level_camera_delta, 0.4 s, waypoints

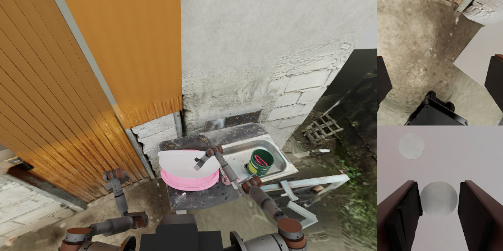R 48 1206 706, -28 94 20, 60 1 80, 28. L -514 1151 526, -3 96 27, 75 -15 65, 72. Camera 1275, -2 72 70, 100 3 0

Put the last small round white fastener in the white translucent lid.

R496513502500500500488 L500500500
